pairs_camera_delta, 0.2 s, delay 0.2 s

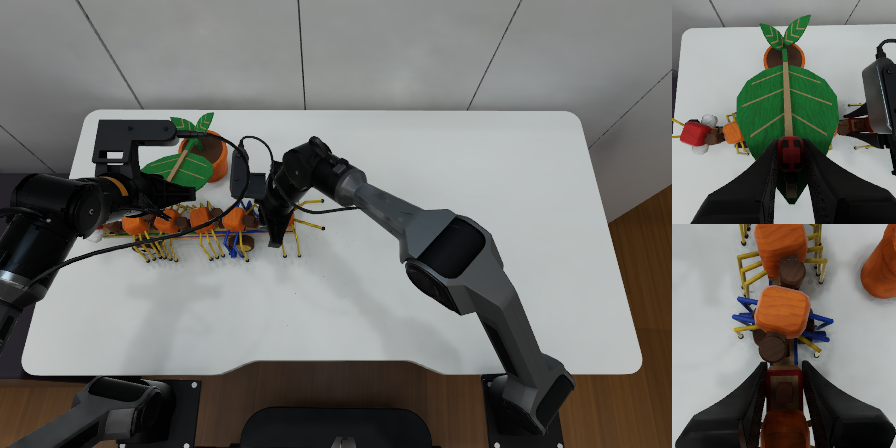R -138 -12 830, -43 37 82, -3 -92 40, 31. L -280 -50 668, 0 -10 100, 100 1 0, 20. Camera 854, 1 -38 -93

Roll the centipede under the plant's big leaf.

R: position x=-2 y=-3 z=+2 rotation rx=+0.0 ry=+0.1 rz=+1.6 grip=+13 | L: position x=+0 y=+0 z=+0 grip=-20
